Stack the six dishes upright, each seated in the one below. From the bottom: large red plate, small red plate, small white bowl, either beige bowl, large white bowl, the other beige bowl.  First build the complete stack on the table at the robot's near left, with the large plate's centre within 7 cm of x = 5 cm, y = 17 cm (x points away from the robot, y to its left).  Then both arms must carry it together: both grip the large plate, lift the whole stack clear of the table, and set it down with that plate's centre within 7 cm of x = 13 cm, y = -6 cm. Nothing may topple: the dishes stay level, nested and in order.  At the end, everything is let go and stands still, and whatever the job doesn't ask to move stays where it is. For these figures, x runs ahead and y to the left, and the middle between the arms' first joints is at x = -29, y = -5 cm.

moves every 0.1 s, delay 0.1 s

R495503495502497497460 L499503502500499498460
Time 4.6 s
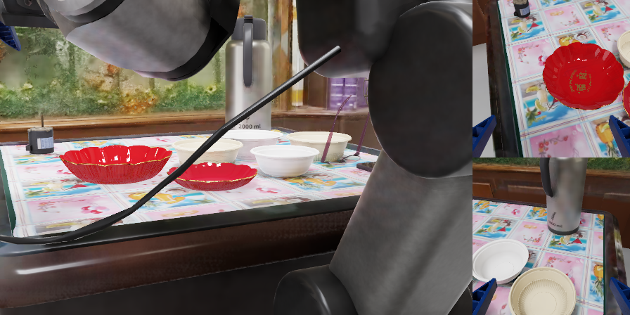C510 R568498539439530573577501564102e619486422 L434498454488557581599501514102e480490356

R491506489505493494460 L499506503499498497460
R482511479508487490460 L499511507499497494460e488495493
R477516472511483486460e519489493 L498515509499496492461e484493492
R474519468512481485465e520488495 L497522510497496491473
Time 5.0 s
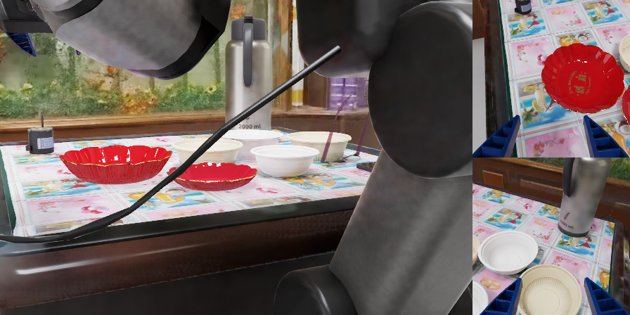C510 R562500533433530567567485573048e621485421 L433500456489558581598494518050e478489356

R473521465512480484481 L496524513497494489489
R472521466512479484495 L496525516497493487500e483499509
R471520466513479484500 L496526517497493486500e479497507
R472521466513480483500 L495527516497494487500
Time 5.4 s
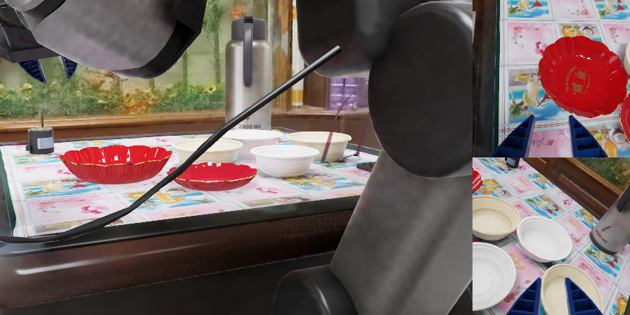C510 R549509518422537550532454583021e627481420 L431512462492564576593477529031e473490360

R472522465513480483500 L496527517497493487500
R471522465513479484500 L496526518497493486500
R471523465513479484500 L497526518497493486500e485499515
R470524466513479484500 L496524516498493487500e484497512
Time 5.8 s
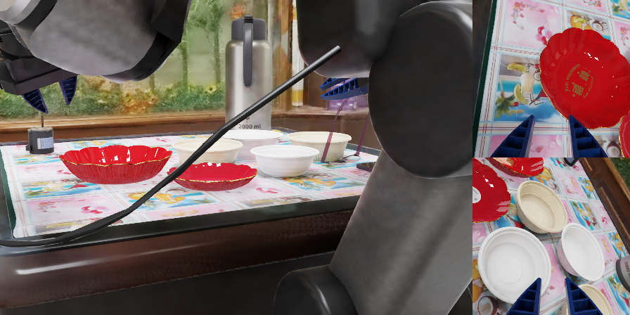C510 R538519505420549535494435576021e628481422 L429523469497568573582460540031e468490367

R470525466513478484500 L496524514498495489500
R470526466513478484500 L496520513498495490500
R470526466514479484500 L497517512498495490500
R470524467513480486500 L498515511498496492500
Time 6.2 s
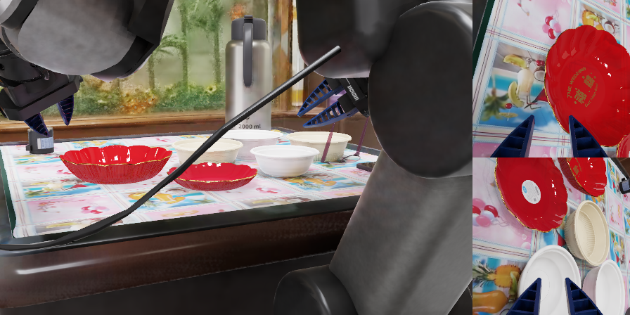C510 R529530493424561524460428557021e626482425 L427530473501570571574451547031e464490372

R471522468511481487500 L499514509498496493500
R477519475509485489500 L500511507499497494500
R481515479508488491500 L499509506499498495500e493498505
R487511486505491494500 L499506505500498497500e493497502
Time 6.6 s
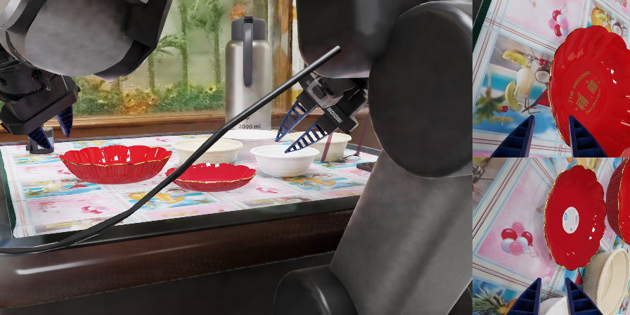C510 R519539482432571517436431533021e620486428 L426536476504572569566446552031e463490377

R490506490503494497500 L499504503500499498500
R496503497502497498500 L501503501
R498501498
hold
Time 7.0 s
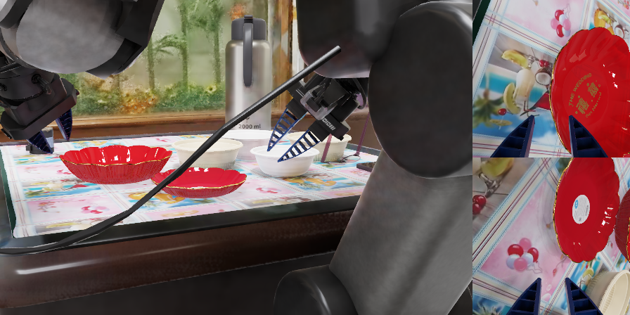C510 R516541479434574515430433526021e618487429 L426537477505572570564444553031e461489377

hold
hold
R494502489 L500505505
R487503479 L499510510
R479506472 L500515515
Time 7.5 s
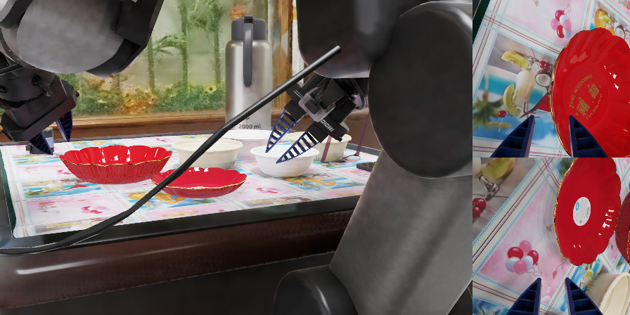C510 R514542475435574515430433525021e615488427 L426539479505572569564444553031e461489379

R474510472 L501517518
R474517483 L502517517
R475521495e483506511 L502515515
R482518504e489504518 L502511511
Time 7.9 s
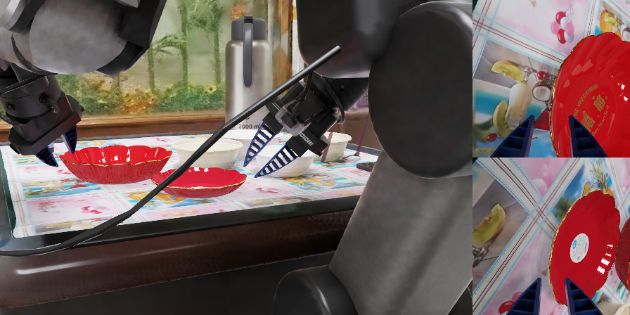C510 R504548469434574515431433526021e609490423 L426546485505572570564444553031e461489385

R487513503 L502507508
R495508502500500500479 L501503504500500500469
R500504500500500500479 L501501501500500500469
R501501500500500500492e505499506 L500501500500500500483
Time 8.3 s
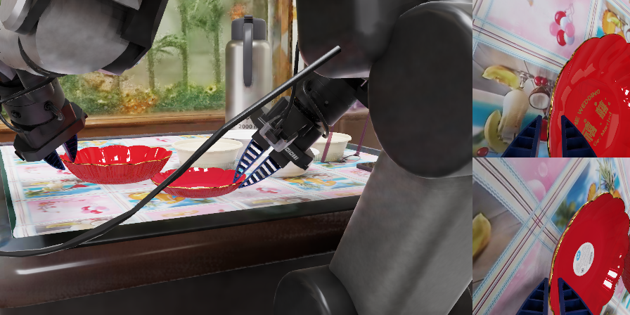C510 R501551470434574515430433526005e606491427 L426547487506572569564444553010e461489387

Re504499506
hold
hold
hold
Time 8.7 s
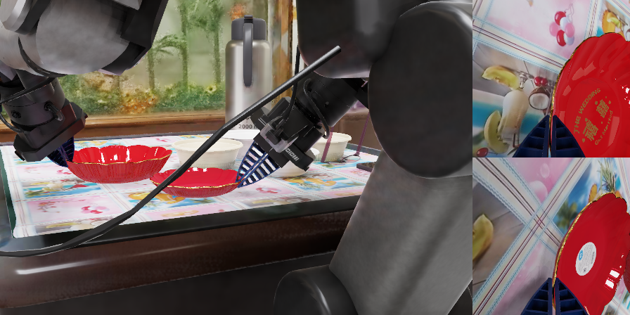C510 R501552469434574515430433526002e607490428 L426547487506572570564444553002e461489387

R503492499
R506485497
R504470497
R502460499501501500499
R499460502 L501495497500502501498
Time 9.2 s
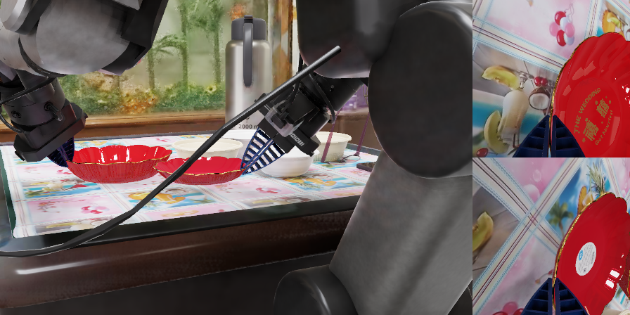C510 R503541468435575515430434525002e608490428 L426547487506572570564444553002e461489387

R498467500e503499513 L501490493500503501498
R498476501e504499516 L502485486501506501498
R498483501 L502482480502509501498
R500492500 L502488473501511501498
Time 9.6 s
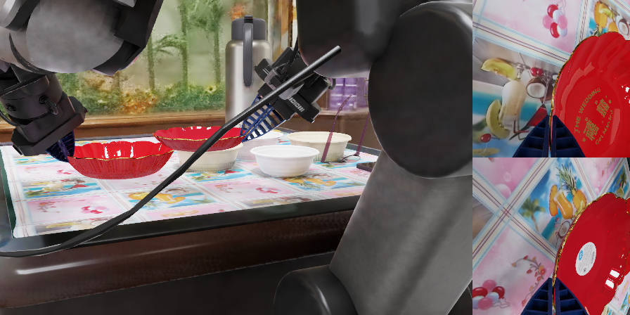C510 R503531469435574516430433525002e609490431 L428543482511571569569444546002e459489382

R500497500 L503493471501512501498
L505497470500513500498
Re505498507 L505498471500513500499
Re505498508 L504499473500511500498
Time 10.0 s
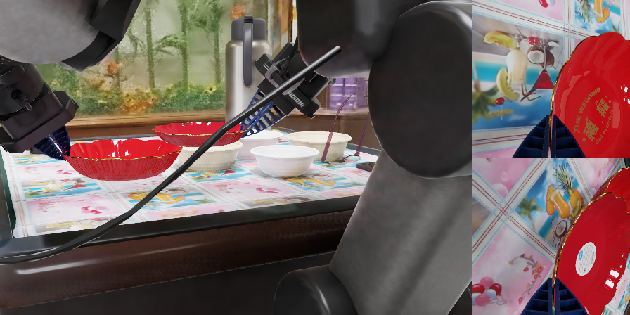C510 R503531469435574516430433525002e609490431 L430542472523571567576444533002e456487376

L504500475500509500498e489490483
L504500481500508500498e488490485
L504501484499507500498
L504500489500505500498
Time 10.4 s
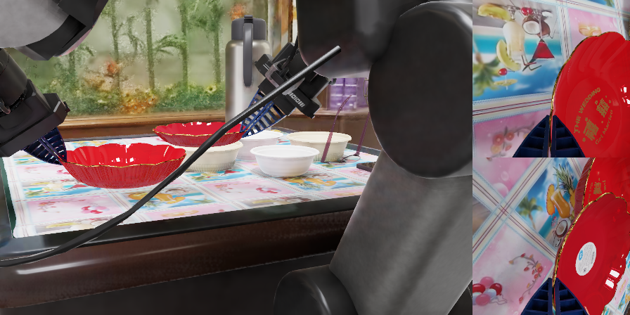C510 R503531469435574516430433525002e610490433 L432542462532571563580444522002e452483370

L502499493500503500499
L500499496e494495495
Re503499505 L499498499e494495496
Re503499504
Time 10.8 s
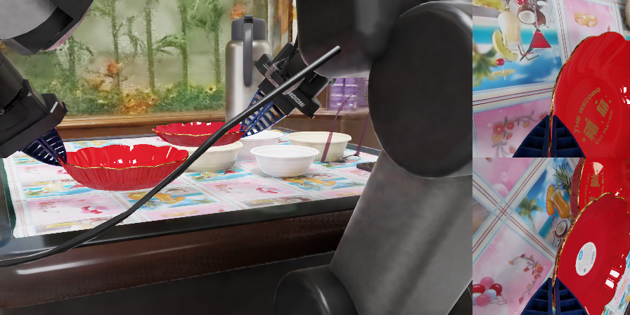C510 R503531469435574516430433526002e610490434 L433542460534571562581444520002e451482368

hold
hold
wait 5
R494501499501498500499 L500506500
R488503498501497500499 L500513500
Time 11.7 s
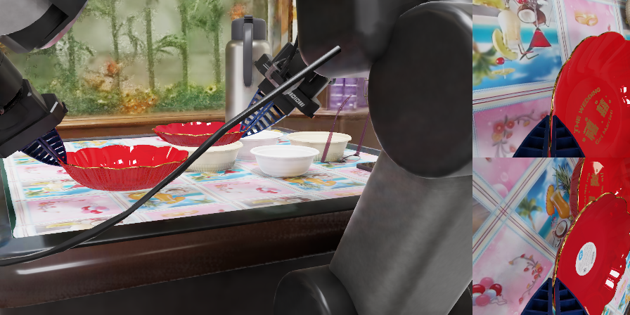C510 R502531469434574516430433524002e608490435 L432542460534571562581444520002e451482368

R476506496500494500499 L501515500
R468507494500492500499 L501512500
R462507495501492500499 L500506500501500501524
R460508494500491500499e471498530 L500502500500500501524
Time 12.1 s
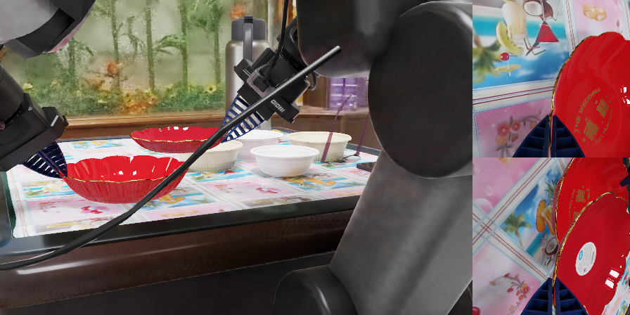C510 R492533467433574510428433519002e602490440 L433547460534571562581444520005e451482369

R463508494500491500499e474495533 L497493493500500500517e494493490
R469507498502492500499 L493485486e491489484
R475506497501494500499 L489481479
R479505497500495500499 L488477477
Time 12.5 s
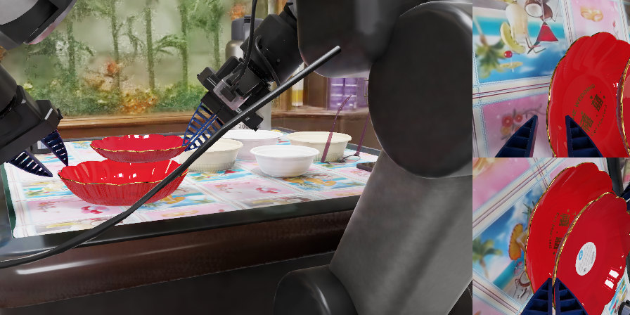C510 R477536464432573502427432509002e591489450 L431541456534570563581444519025e449479365

R486504498500497500499e489493519 L489482483
R490502500e493492520 L492488488
R497502501 L497495494e495492492
L498499497e495494495
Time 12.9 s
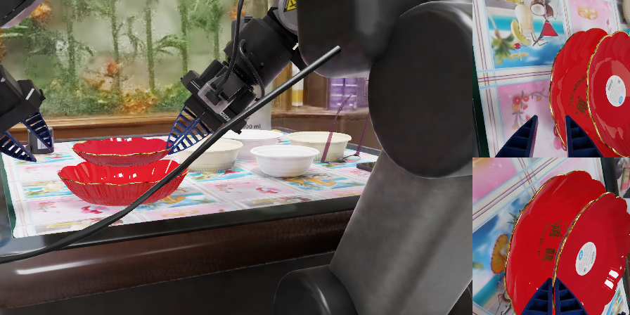C510 R473537464432573500427432507002e587487455 L427535451533570563581444520025e448476360

L501502498
hold
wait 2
R500507500500499497499
R500513500499499495499
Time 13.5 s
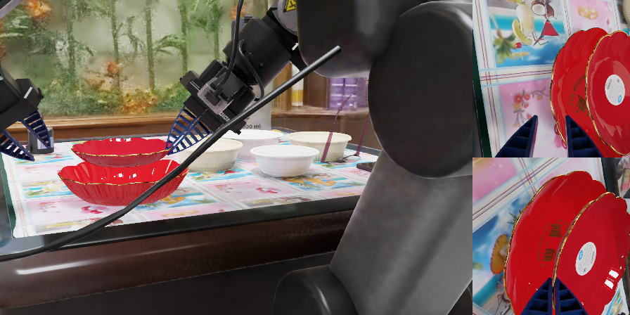C510 R473538464433574500426433507002e586487456 L428536450533571563581444520025e447475359

R499516499499499494499
R499517499500500493499e487493511
R499513499500500495499e489492513
R499509500501499496499
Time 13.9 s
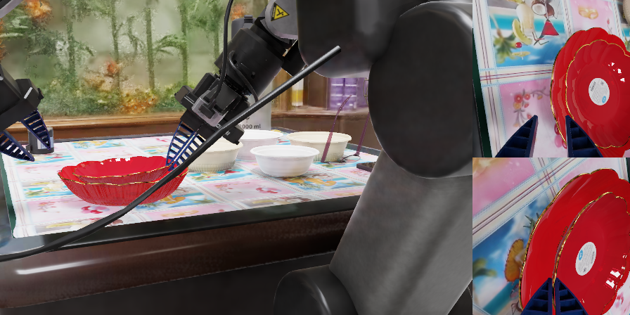C510 R473544463440580499421440508002e582485458 L428536450533571562581444520025e447475359

R500505501500499498514
R497499499500500500511
R496497500500500500507
R496497500e496492512
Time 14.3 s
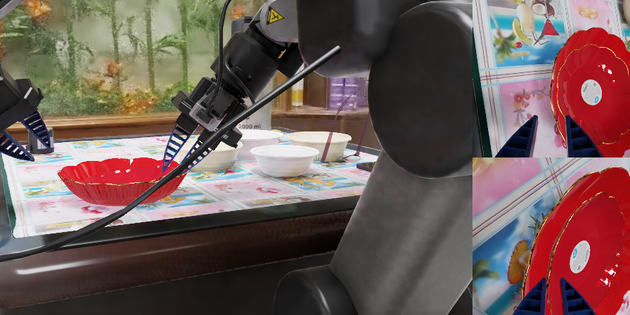C510 R472546464441581499419441508012e580484461 L428536450533571562581444520025e447475359

R497498501e497493512
hold
hold
hold
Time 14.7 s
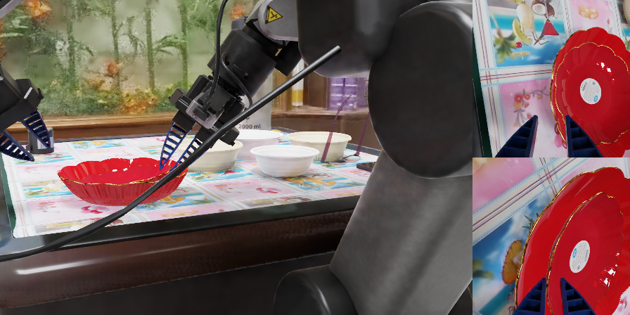C510 R472545464441581499419441508012e580482463 L428536450533571562581444520025e447475359

hold
R506490500
R512479500
R525475507500503500519
R536477513500507500519
R550487524499512500511
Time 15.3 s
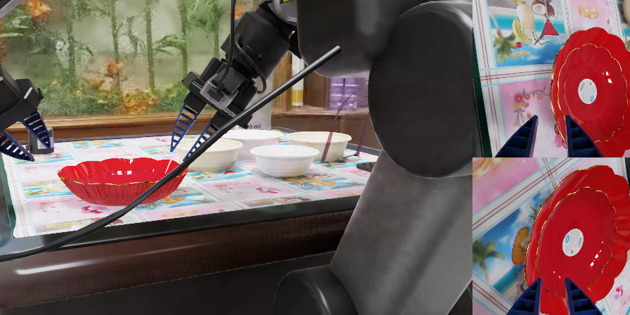C510 R481536467442581502419442511030e590481465 L428536450533571562581444520025e447475359

R558496530499514500500e554496499
R564502535499516498500
R563501534499516499500
R562500535499517499500
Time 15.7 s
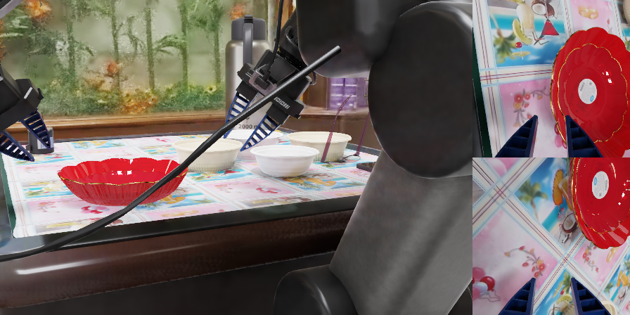C510 R502535478443582511423443527032e607479464 L428536450533571562581444520025e447475359

R564501534499517498500
R560500532500515499500
R557501530499515499500
R548502525499513498500
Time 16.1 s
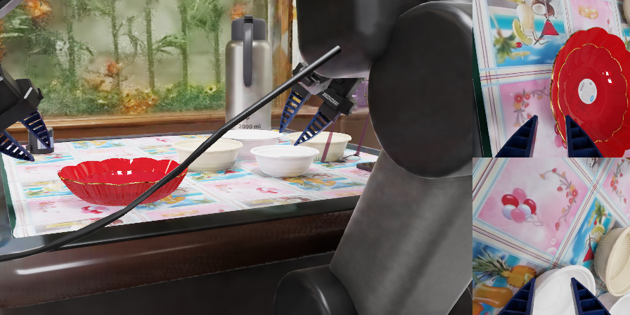C510 R529535493449583524431444547032e628472460 L428536450533571562581444520025e447475359

R539501521499510499500
R526500513499506500500
R518500509500504499500e509496492
R508500503e503501493
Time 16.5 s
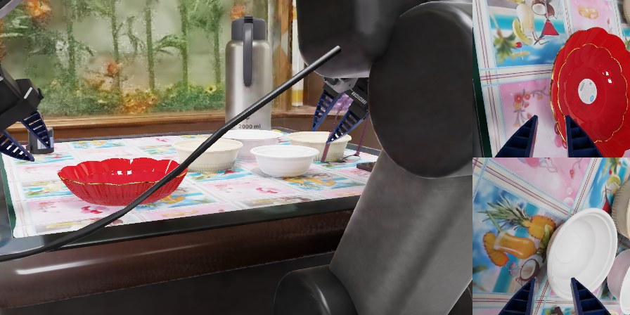C510 R540536499452583528435445553032e635467457 L428536450533571562581444520025e447475359

R502500500
hold
hold
R495509503
R490517507
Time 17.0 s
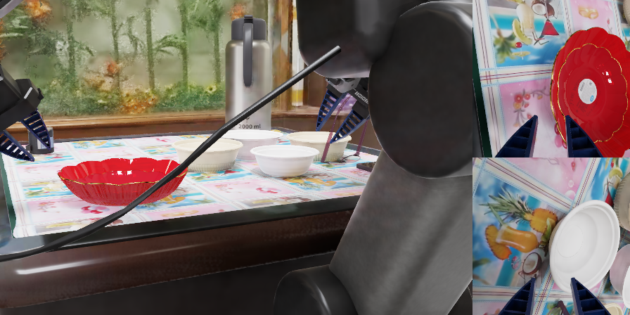C510 R541537500453584528436446554032e634469456 L428536450533571562581444520025e447475359

R486523510
R485525510
R488520507
R492515506
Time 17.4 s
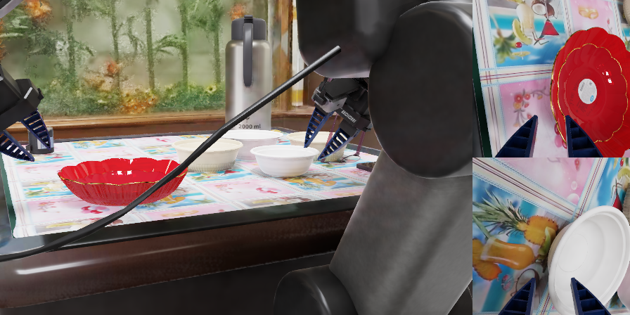C510 R536546503453584528436446554032e629473457 L428536450533571562581444520025e447475359

R496507504500500500468
R499502502500500500468
R499500500501500500482
R500500500501500500495
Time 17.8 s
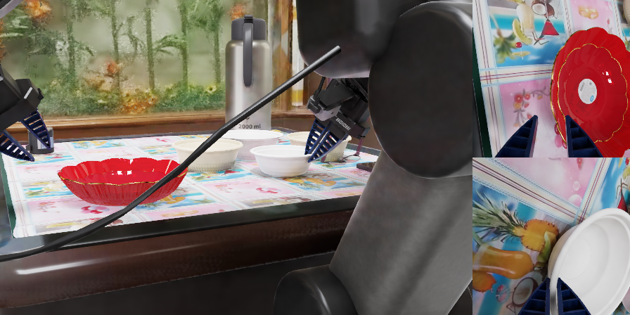C510 R535547504453583528436445554005e627474457 L428536450533571562581444520025e447475359

R500500499500500500495
R500500500500500500495
hold
hold
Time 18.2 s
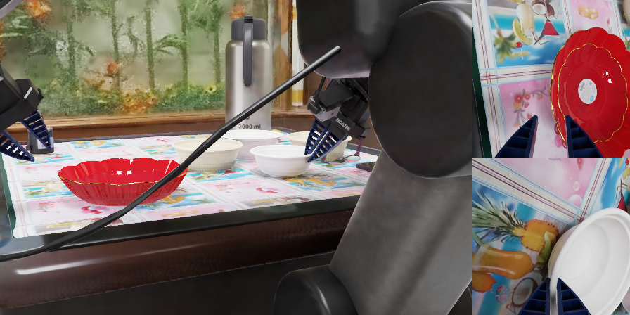C510 R535548504453583528436445554005e626475457 L428536450533571562581444520025e447475359

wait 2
R492494495500498500495
R485488490499496500495
R469476481499492501495
R458468474499489501495
R448469468500486501495
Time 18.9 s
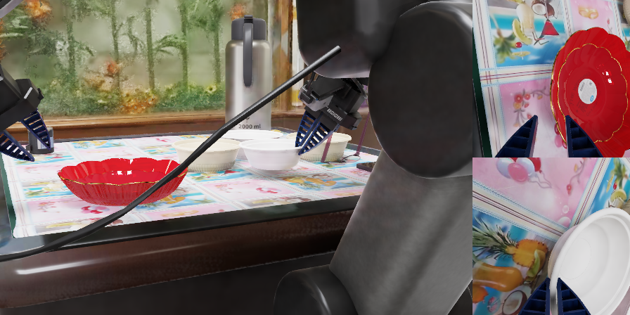C510 R527542499452584524432447550005e623475460 L428536450533571562581444520025e447475359

R446474467500485501495
R443483465500485501495
R443491466500485501495
R443497466500485500495
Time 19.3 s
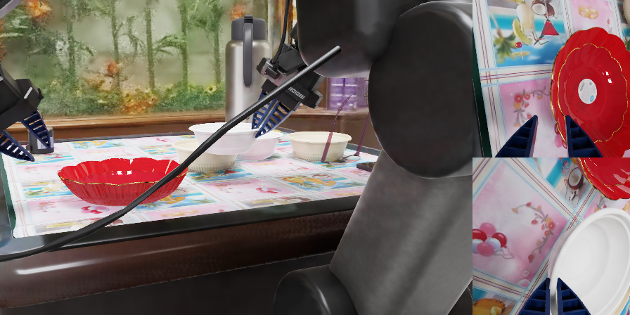C510 R503533484447584512423446533005e605478467 L428536450533571562581444520025e447475359

R443499466500485500495
R445499466500486500495
R448499468500487500495
R456499474500488500495
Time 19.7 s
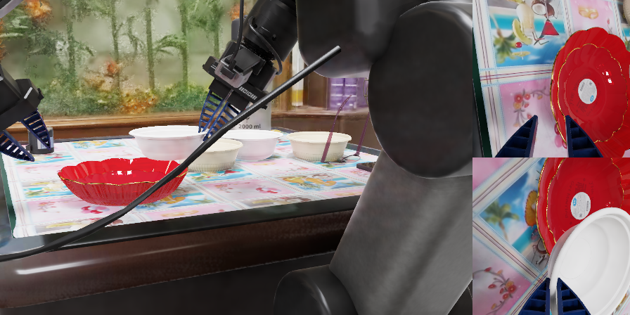C510 R484533472446584503418446519005e588479469 L428536450533571562581444520025e447475359

R464499479500491500495e466488508
R477500487500494500495e478488509
R485499491500495500495
R493500496
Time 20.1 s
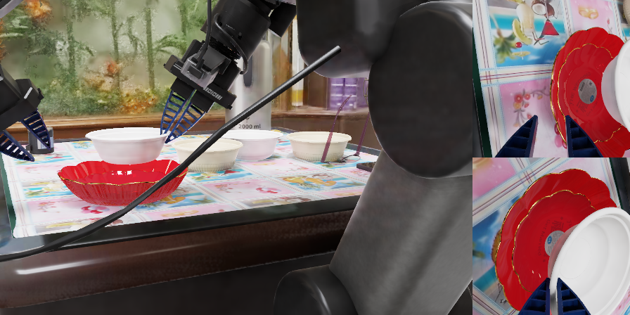C510 R470533465446584496416446509005e575476471 L428536450533571562581444520025e447475359

R497500498
R499500499
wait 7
R500508500
R500516500
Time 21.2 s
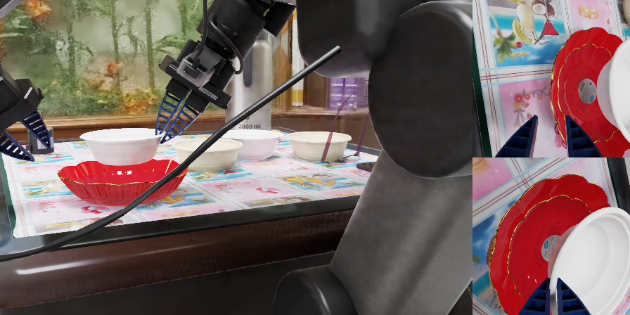C510 R469533464446584495416446508005e574476471 L428536450533571562581444520025e447475359

R501524500
R501527500
R502524500e501500501
R502518500e501498504
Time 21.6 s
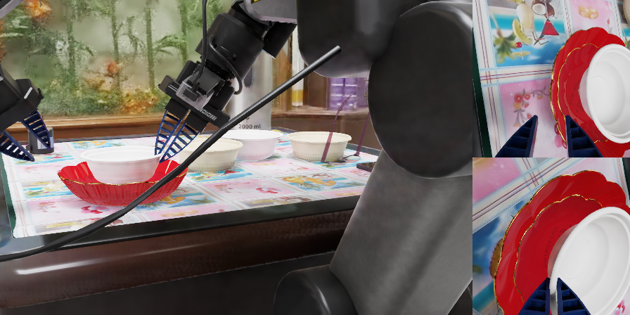C510 R469541464445584495416446509005e574477469 L428536450533571562581444520025e447475359

R501511502
R501507501
R500502500500500501515
R500501500500500501515
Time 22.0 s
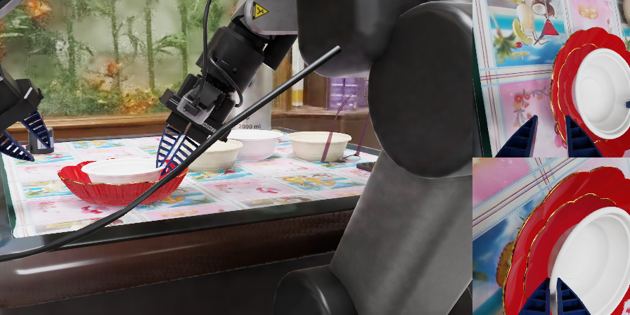C510 R469545464445584495416446509008e574477469 L428536450533571562581444520025e447475359

R501501500500500500511
hold
hold
hold
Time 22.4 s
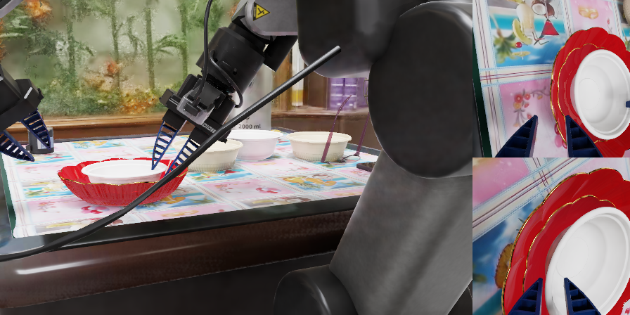C510 R469546464445584495416446509019e575476470 L428536450533571562581444520025e447475359

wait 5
R506490501
R511479501
R519473514500504500513
R526473525499506500513
R532484544499510499507
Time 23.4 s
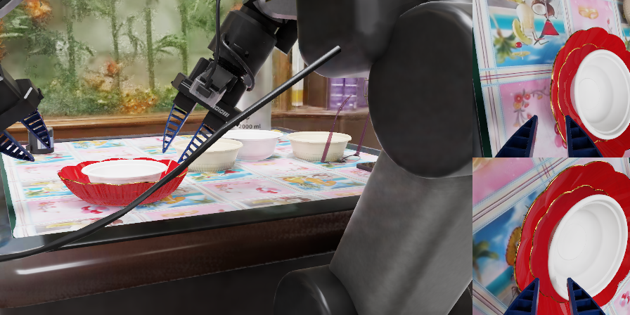C510 R477537469446584497416447512031e581475473 L428536450533571562581444520025e447475359

R534492556500514498500
R537497561500516497500
R537496560499515497500
R535497558499514497500
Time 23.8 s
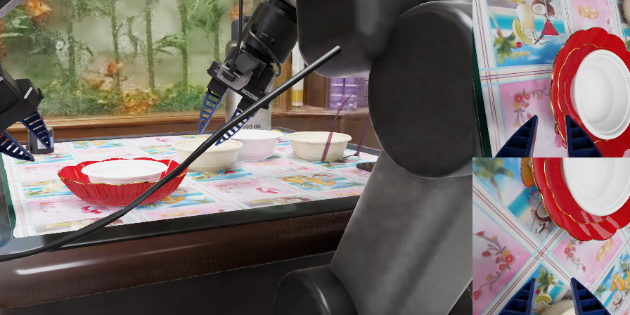C510 R492535492450586507418450529032e592471478 L428536450533571562581444520025e447475359

R533497556500514498500
R527497546500511498500
R523498537499509499500
R514498525500506499500
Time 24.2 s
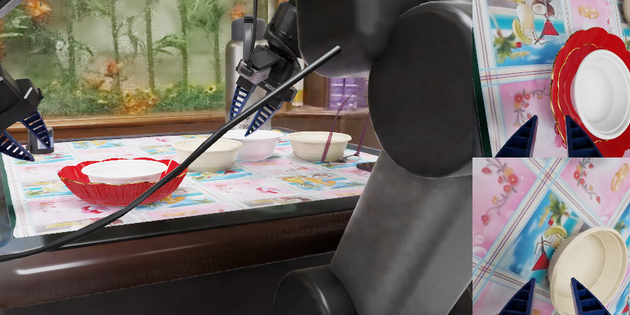C510 R504534511454588514422453542032e598467481 L428536450533571562581444520025e447475359

R509498518500505499500
R503498508
R501498503
hold
